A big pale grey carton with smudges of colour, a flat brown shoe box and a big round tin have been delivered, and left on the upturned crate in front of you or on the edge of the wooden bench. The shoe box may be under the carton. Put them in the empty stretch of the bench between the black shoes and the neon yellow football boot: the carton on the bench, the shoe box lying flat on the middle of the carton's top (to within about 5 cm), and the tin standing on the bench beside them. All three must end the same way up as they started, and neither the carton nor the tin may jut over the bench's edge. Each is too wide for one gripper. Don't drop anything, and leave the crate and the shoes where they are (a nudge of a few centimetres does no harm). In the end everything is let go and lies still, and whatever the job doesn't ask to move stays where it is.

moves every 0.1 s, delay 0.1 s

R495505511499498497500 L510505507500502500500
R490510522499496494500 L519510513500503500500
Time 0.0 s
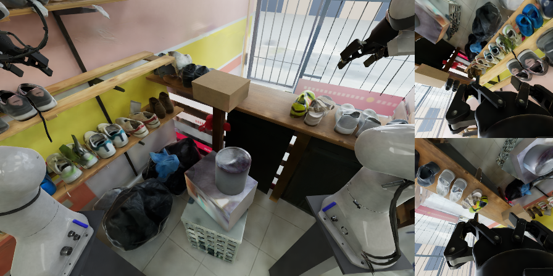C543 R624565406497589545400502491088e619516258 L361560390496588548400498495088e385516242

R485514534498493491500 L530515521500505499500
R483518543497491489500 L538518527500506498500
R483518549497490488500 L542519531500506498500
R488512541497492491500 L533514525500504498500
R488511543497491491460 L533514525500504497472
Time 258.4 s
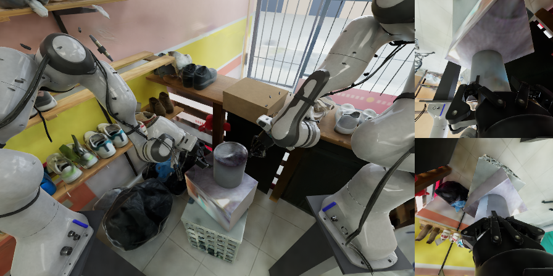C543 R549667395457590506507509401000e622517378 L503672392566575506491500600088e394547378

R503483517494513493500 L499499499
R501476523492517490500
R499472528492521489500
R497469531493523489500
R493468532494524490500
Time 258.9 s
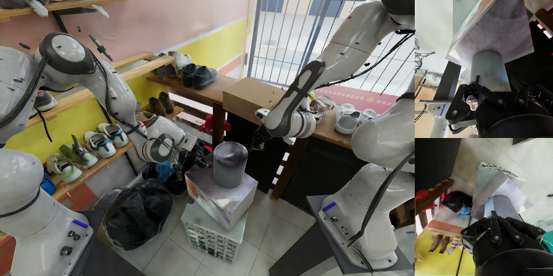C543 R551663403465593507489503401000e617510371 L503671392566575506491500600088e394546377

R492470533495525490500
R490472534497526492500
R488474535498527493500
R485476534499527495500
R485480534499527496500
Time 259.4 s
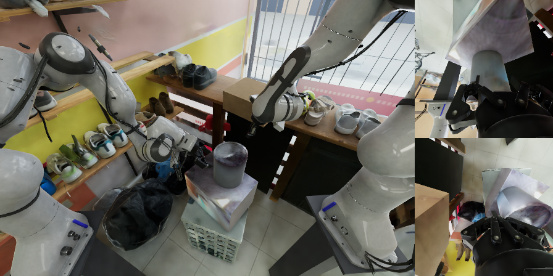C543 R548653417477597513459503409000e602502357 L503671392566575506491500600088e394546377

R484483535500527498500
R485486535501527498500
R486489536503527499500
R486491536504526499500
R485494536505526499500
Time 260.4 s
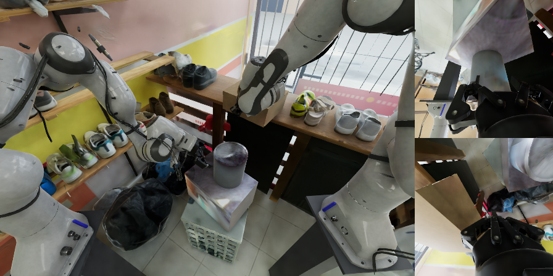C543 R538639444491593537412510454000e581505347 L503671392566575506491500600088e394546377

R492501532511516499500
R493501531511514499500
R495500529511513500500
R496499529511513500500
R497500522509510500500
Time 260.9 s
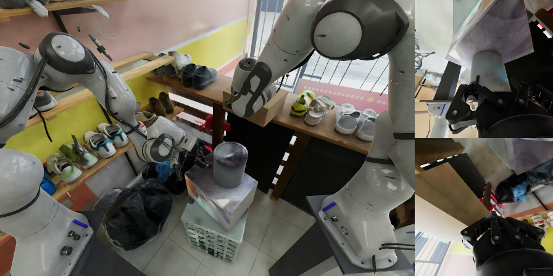C543 R535637454498587549404512474000e569511342 L503671392566575506491500600088e394546377

R497501519508509499500
R498501517508508499500
R498500517508508500500
R498500516508507500500
R498501515507507500500
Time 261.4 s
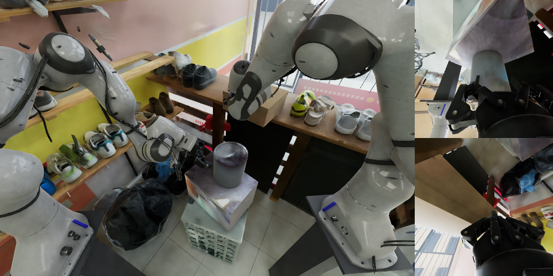C543 R534635459502582557402513485000e561516339 L503671392566575505492500600088e394546378

R499500515507507499500
R499500514506506499500
R499501511505504499500
R499503508503503499500
R500503506502502499500
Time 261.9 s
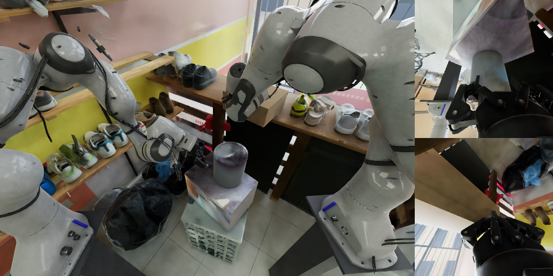C543 R533634462505579561401513491000e557520337 L503671392566575505492500600088e394546378

R501502505
R501502504
R501502504
R501503503
R500503502
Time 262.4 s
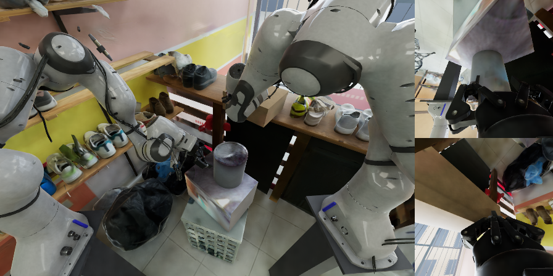C543 R533635463506578562401513493000e556521337 L503671392566575505492500600088e394546378

R500502501
hold
hold
hold
hold
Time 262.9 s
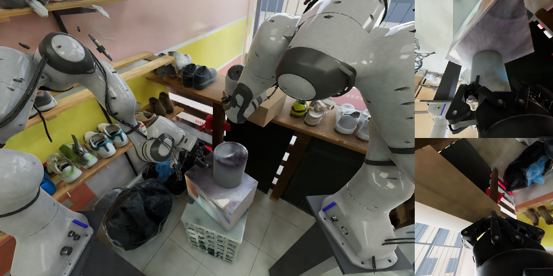C543 R533635464507578563401514493000e555523337 L503671392566575505492500600088e394546378

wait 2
R512499504
R523499510
R534497516
R540495519
R541496518
R537497514499497501500
R530497509498497501500
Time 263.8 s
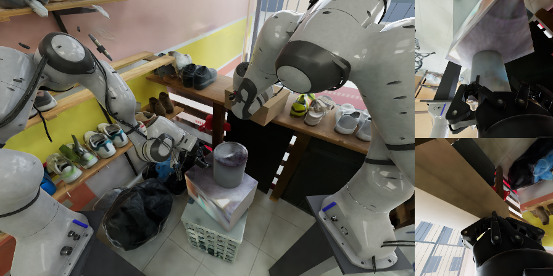C543 R545634471509577563401515497000e557522342 L503671392566575505492500600088e394546378

R525498506498496501500
R520499504498496501500
R517499503498496501500
R515499502498496501500
R513499501499496501500
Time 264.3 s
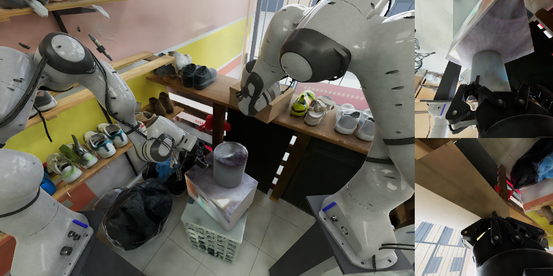C543 R554634475510577563401515497000e561521347 L503671392566575505492500600088e394546378

R512499500499496501500
R511499500499496500500
R511499500499496500500
R511499500499496500500
R509499499498496501500
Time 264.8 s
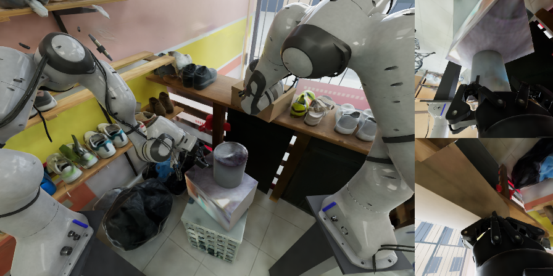C543 R557634477509577563401515497000e563520350 L503672392566575505492500600088e394546378

R507499498498496501500
R505498497499496501500
R504498496499496500500
R503498496499496500500
R502498496499496500500
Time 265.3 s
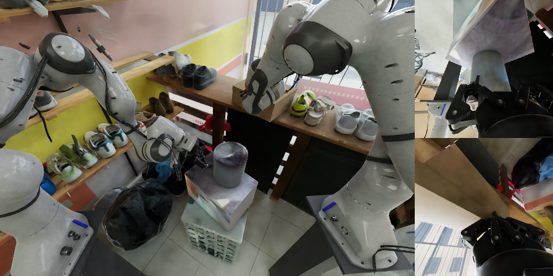C543 R559634477509577563401515496000e564520351 L503672392566575505492500600088e394546378

R502498496499497501500
R502498497
R501499497
hold
hold
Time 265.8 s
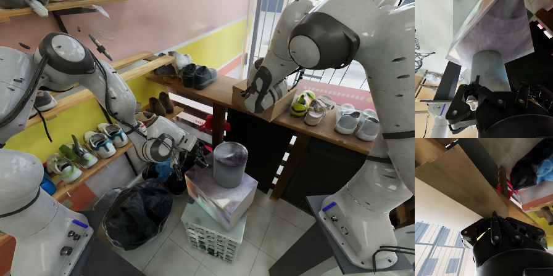C543 R560634476506578562401514493000e567518352 L503671392566575505492500600088e394546378

hold
R499502501
R499502501
R499501501
R499501501
R499501502
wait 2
R487501495
R475501489
R476503484498498498500
R483505481495496497500
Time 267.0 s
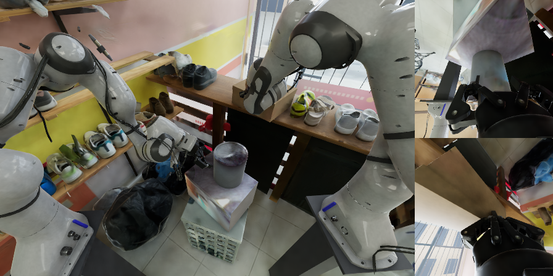C543 R557634475505578562401514491000e567517351 L503672392566575505492500600088e394546378

R495509476490492495500
R502511470486487494500
R504512462484483494500
R504509458483480495500
R504506455484478495500
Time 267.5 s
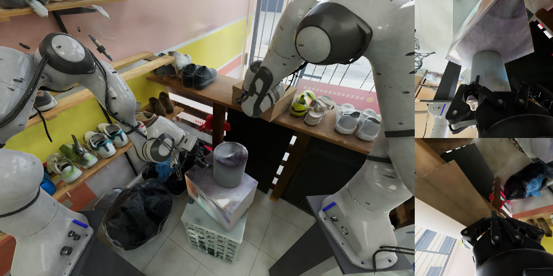C543 R552640466502584554405518475000e570515351 L503672392566575505492500600088e394546378

R503506453484477495500
R504506451485477495500
R505508450486476495500
R506509450488475496500
R508511449489475496500
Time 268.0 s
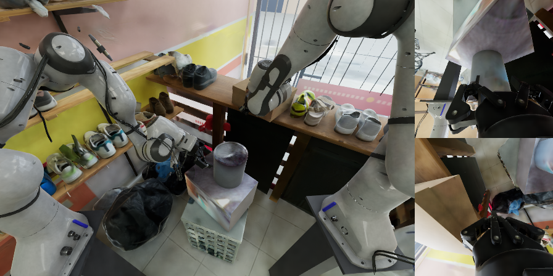C543 R551645452494592538418517446000e584508355 L503672392566575505492500600088e394546378

R509512449491475496500
R510512449492474496500
R510513449493474497500
R510513450494474498500
R510514451495474499500
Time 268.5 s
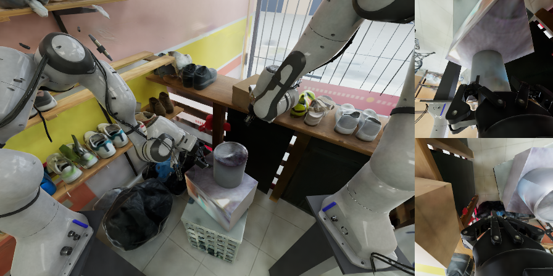C543 R551651435486596525441512420000e595505358 L503672392566575505492500600088e394546378

R510514452496473500500
R509515452498473501500
R508516453499474502500
R506519453499474504500 L501499498500500502500
R504522453499474505500 L503498497500499503500
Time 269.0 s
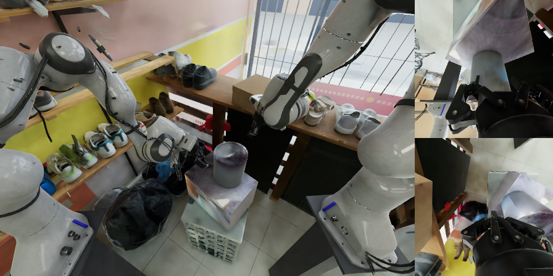C543 R552656418478596515471509405000e605504361 L503671392566575505492500600088e394546378

R503518466499482504500 L503498497500499503500
R502517469500484505500 L504498495500498505500
R499516472500485505500 L503497496500497507500
R498515471500485506500 L503496497500496508500
R499513478499490504500 L501495499500496507500
